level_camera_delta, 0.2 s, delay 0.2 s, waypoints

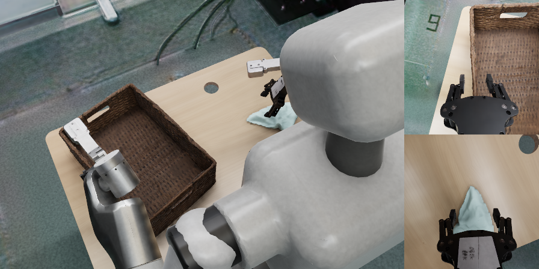R 178 1017 753, -42 91 -3, -6 0 100, 70. L -286 940 498, -43 77 48, 75 0 66, 42. Camera 1100, -1 84 54, 100 2 0

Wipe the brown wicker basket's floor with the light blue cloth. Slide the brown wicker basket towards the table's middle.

R494537501500500500500 L494527508500500500501
